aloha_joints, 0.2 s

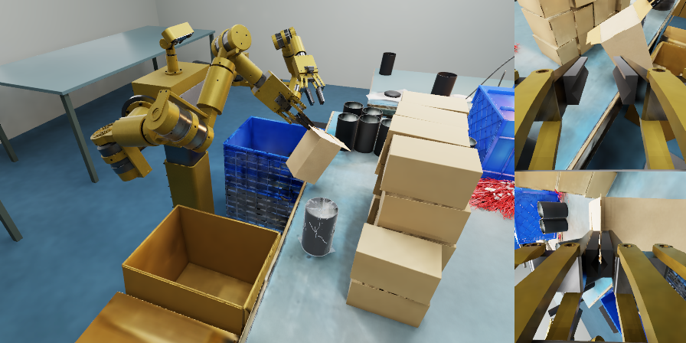R joints 20 65 34 -84 73 100 127, 530 -119 278, 60 40 -69, -58 -38 -73, 2. L joints 0 73 -58 -102 -64 98 -26, 514 112 272, 48 -72 -50, -84 -55 0, 29. Camera 695 -1071 736, -28 78 -56, 94 34 0
[0.007, 1.267, -1.004, -1.779, -1.117, 1.704, -0.456, 0.32, 0.352, 1.135, 0.591, -1.468, 1.267, 1.737, 2.209, 0.02]

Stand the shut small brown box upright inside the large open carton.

[0.007, 1.267, -1.004, -1.779, -1.117, 1.704, -0.456, 0.32, 0.353, 1.136, 0.591, -1.463, 1.266, 1.735, 2.204, 0.01]
